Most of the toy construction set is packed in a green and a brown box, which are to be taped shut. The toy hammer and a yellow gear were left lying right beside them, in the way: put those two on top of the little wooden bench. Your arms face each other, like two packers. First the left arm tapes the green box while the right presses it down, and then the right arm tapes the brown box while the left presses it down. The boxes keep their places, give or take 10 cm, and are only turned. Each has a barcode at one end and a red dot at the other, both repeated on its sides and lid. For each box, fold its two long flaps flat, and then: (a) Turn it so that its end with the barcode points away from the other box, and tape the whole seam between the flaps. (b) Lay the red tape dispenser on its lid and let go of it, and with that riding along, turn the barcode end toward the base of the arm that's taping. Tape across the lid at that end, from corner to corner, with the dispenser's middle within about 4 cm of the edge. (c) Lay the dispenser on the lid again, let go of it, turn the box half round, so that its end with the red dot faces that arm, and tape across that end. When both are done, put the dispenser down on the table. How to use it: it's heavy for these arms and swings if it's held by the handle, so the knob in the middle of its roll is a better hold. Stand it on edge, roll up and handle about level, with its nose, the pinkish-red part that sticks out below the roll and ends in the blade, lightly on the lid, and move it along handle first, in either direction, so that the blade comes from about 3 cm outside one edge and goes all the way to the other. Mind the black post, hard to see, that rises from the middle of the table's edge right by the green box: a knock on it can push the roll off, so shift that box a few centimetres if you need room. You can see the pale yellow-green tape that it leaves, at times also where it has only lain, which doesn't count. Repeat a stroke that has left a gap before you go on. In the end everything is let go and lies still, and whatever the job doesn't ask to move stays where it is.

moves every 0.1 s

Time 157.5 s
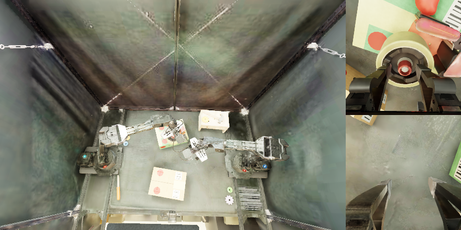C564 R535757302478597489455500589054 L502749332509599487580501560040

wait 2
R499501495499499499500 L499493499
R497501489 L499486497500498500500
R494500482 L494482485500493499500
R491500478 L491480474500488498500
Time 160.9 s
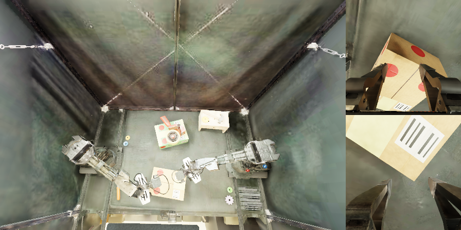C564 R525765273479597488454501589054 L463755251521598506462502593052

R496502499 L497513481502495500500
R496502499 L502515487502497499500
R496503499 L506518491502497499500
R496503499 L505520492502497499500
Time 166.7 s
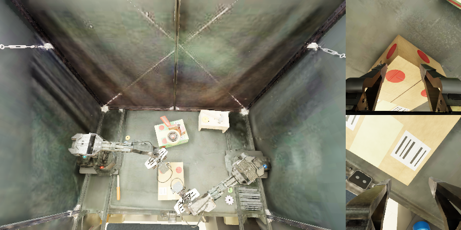C564 R517758241488598518579498561055 L481759289521596482575496566054

R490472543497504501500 L497487487498490489500
R492478544498504501495 L497491485498490489500
R495483545498503500495 L497492483497490489500
R496486546498502500500 L497494481496490489500
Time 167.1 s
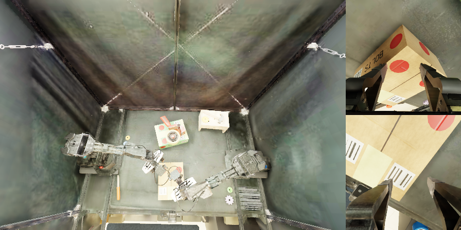C564 R514753255490598515581500558051 L480756284535592484565488575054

R495485547498502500500 L497496480494490490471
R495486547498503500500 L497497481494490490471
R495486546498503500500 L497498481494491490482
R496487546498503499493 L497498482493492491481
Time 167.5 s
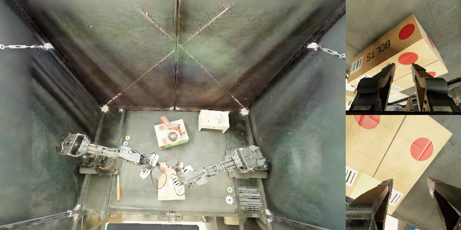C564 R511751270492599512582500557050 L479756277547586483555487583022

R496486546497502499493 L497499484493493492483
R495485545497502500500 L498499486493493493491
R493483545498503501500 L498499488494495494500
R493483545498503501500 L498500490495496495500
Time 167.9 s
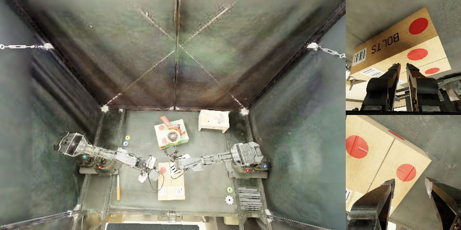C564 R509749284495599509583499555045 L478756273555581481548489587008

R493484545498503501500 L499500492496496496500
R493486546498503500500 L499500492496497497492
R493489546498503499500 L498499492496497497492
R494490545498502499500 L499499492495497496500
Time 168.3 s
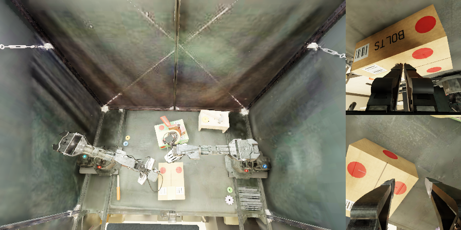C564 R507745299496600506584500554045 L478756270558579480544491589000

R494490545498502499500 L499499492495497496500
R494490545498503499500 L498500492495497497500
R494490545498503499500 L498499492494497497500
R495490544499503499500 L498500492495497497500
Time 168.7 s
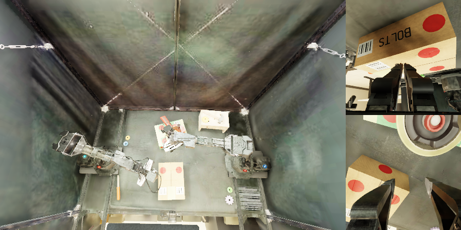C564 R504743313498600503586500552045 L477756268562575477540494591000

R495491540499502499500 L499500493495497497500
R496492535 L499500494496498498500
R497493528499502500500 L499500495496498498500
R498493523 L499499496497498498500
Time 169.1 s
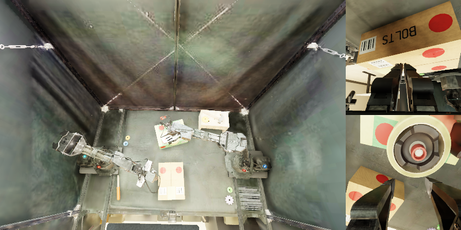C564 R503741323500600501586500550045 L477756266564573476538497592000

R500494515 L500499497
R500496513 L500499498498499499500
R500498512 L500499498
R500499513500501500500 L499500498
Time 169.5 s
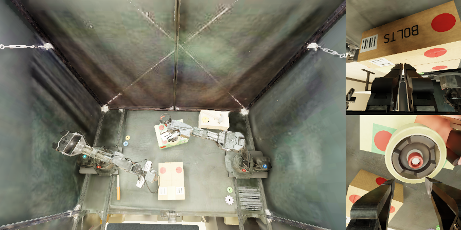C564 R502742326500600500586500550045 L477756265565572475537498593000

R501499514 L499500498498499499500
R501499514 L499500498
R501499514 L499501498
R501498512 L499501498498499499500
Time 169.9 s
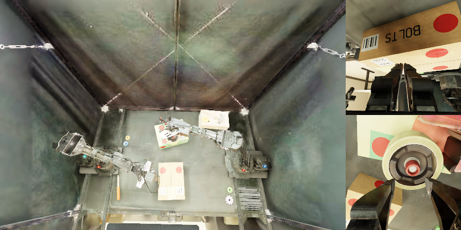C564 R502743329501600500587499550045 L477756264565571475536499593000

R501496509
R501495507
R501495505
R502495505
